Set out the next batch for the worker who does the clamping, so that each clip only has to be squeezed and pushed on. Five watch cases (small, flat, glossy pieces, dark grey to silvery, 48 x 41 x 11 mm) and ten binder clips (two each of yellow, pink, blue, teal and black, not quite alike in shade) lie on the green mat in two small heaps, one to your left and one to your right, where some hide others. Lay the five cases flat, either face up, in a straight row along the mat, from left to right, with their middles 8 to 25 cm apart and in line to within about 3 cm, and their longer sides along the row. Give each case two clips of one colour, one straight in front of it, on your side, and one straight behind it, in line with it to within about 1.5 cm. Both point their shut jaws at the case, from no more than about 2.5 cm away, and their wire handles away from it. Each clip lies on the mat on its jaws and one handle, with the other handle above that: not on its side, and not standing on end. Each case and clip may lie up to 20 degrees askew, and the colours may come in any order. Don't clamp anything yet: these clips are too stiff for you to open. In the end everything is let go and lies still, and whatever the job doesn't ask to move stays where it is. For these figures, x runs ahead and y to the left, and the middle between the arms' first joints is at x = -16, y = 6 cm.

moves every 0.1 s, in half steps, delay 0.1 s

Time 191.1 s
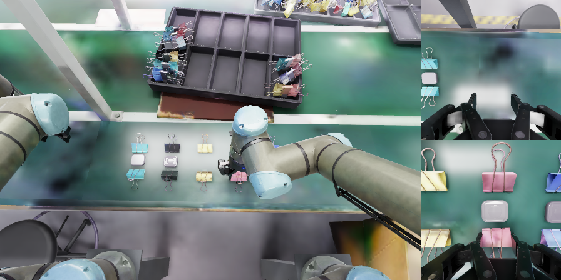C565 R528694307502599490600498498052 L389663327500600500400500502065

hold
R500500500500500500514
R500500500500500500513
R500500500500500500513
R500500500500500500508
hold
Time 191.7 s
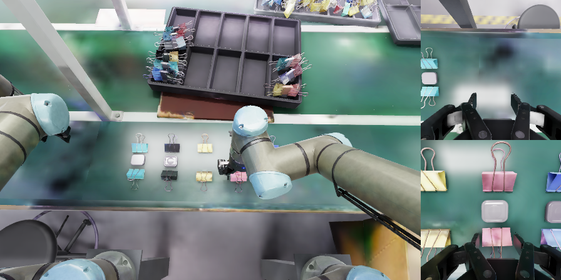C565 R528694307502599490600498498065 L389663327500600500400500502065

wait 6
R500488500
R500476502
R499464504
R499476504
R499480504
